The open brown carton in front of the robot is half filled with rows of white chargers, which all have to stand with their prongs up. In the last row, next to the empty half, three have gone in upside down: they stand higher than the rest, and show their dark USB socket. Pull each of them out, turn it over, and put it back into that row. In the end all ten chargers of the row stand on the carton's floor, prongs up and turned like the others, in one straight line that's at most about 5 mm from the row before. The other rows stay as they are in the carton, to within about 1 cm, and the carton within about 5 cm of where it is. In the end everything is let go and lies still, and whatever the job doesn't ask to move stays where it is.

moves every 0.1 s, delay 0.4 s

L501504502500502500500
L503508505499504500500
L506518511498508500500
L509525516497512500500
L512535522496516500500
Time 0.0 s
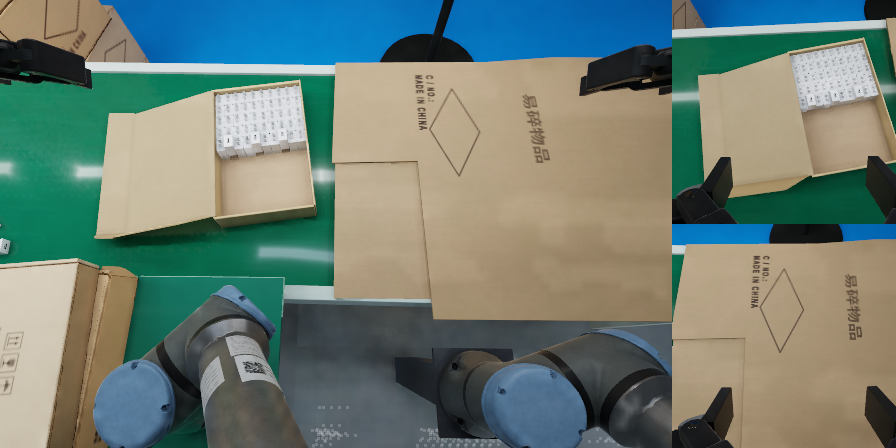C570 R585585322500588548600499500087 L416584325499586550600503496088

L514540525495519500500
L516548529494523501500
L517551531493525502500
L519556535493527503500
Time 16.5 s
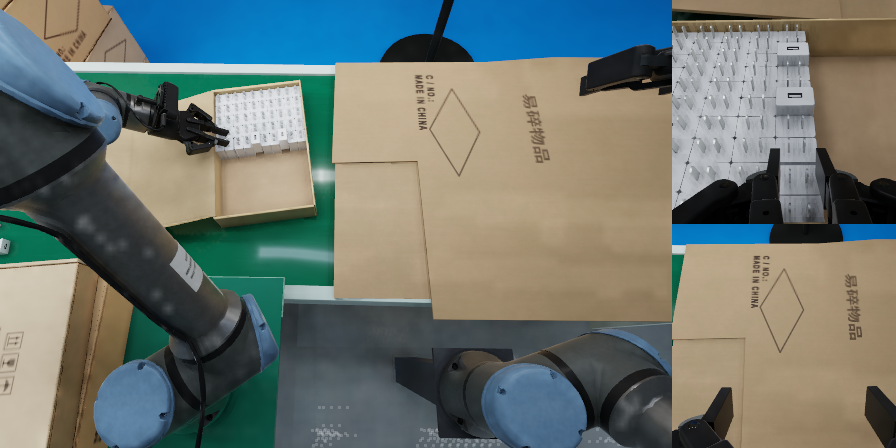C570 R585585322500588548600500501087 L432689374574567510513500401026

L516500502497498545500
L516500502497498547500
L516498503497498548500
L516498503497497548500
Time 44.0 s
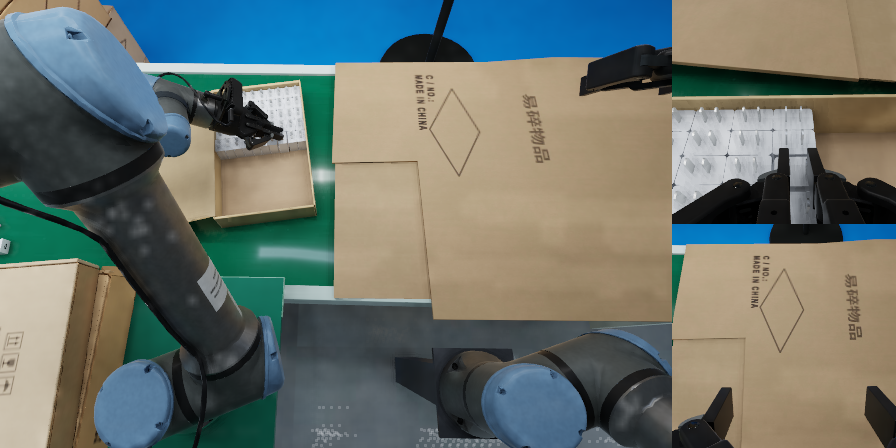C570 R585585322500588548600500501087 L465692378579561509512499401014

L500500500501500500512
L500495500500500500512
L499491500500500500505
L496482500500500503500
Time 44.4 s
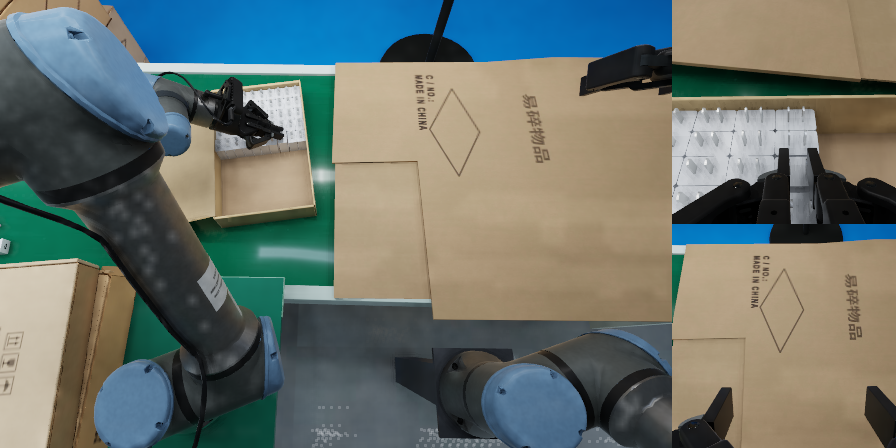C570 R585585322500588548600500501087 L466692379579561509512499401014

L494476500500500505500
L485470498498500514500
L478468498497500522500
L469466497497500531540
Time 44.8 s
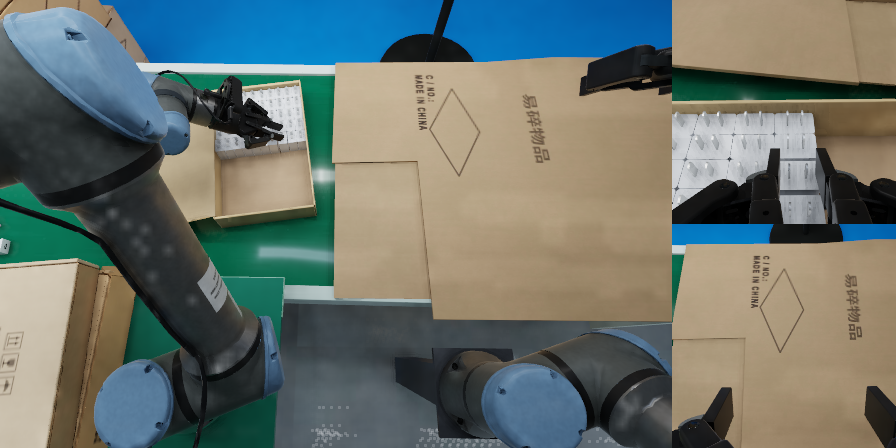C570 R585585322500588548600500501087 L465690379579561509512499401026

L466467496496500534540
L465469496496500534540
L467472496496500532540
L475479497498500524537
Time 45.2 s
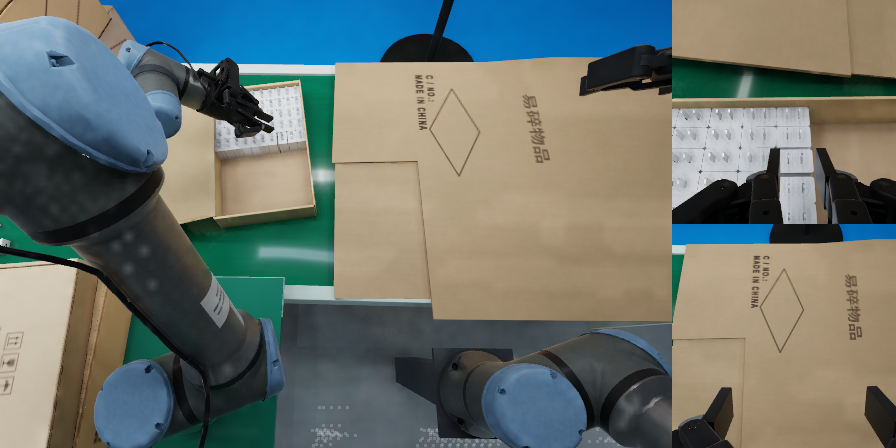C570 R585585322500588548600500501087 L459680378565575507512499401026

L482485498499500518526
L491492500499500508514
L496496501500500504500
hold
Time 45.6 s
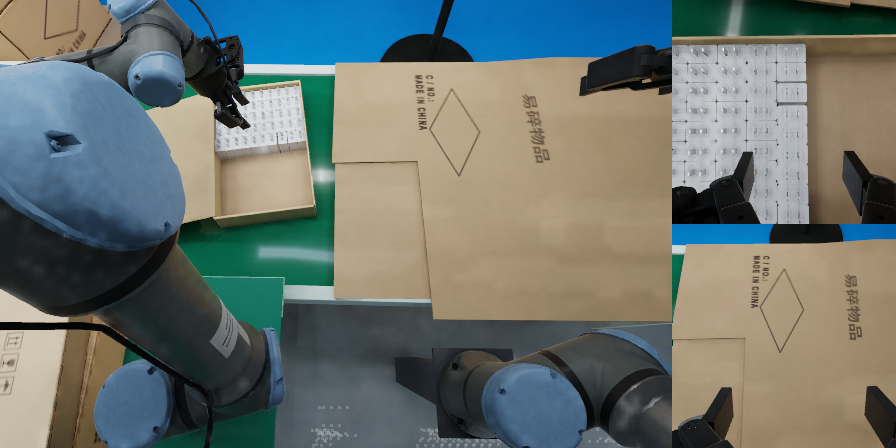C570 R585585322500588548600500501087 L446669376525597502513499401074

hold
hold
hold
hold
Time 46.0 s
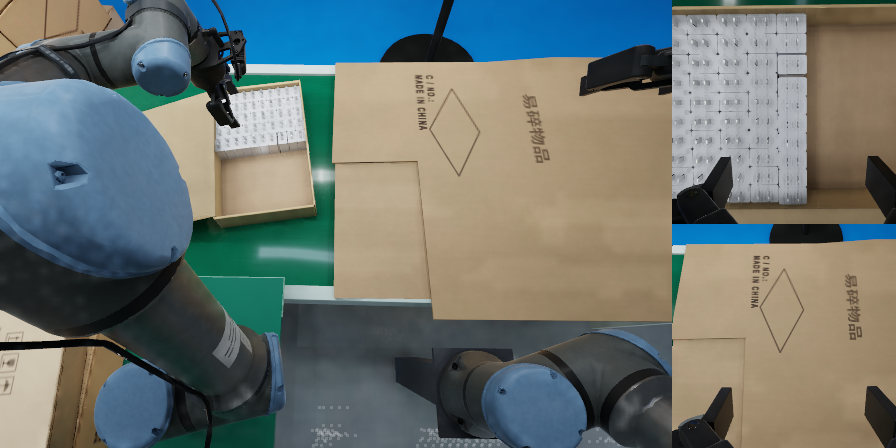C570 R585585322500588548600500501087 L444667376518598502513499401088

hold
hold
hold
hold
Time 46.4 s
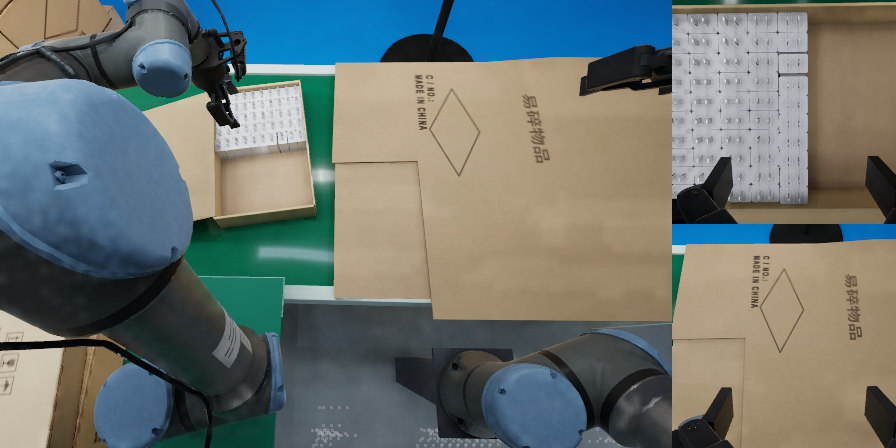C570 R585585322500588548600500501087 L444667376518598502513500401088

hold
hold
hold
hold
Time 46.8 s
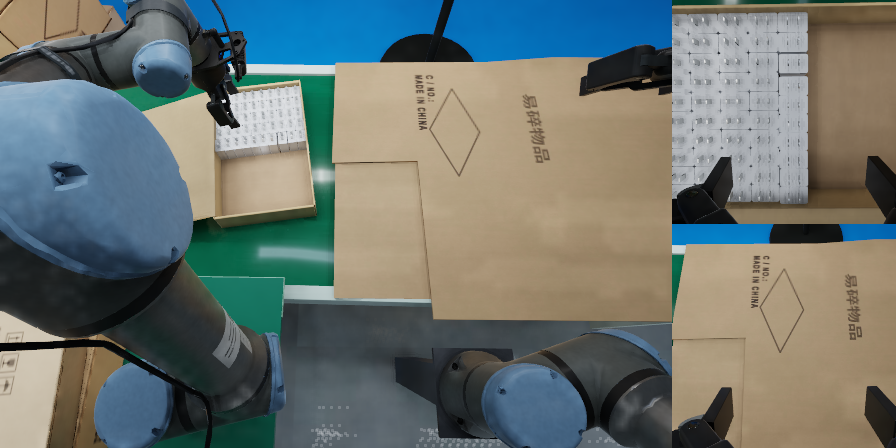C570 R585585322500588548600500501087 L444667376518598502513500401088

hold
hold
hold
hold
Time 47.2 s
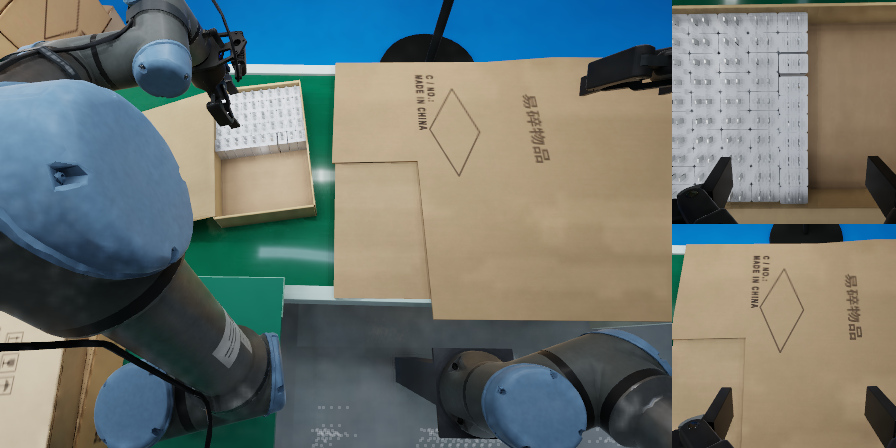C570 R585585322500588548600500501087 L444667376518598502513500401088

done
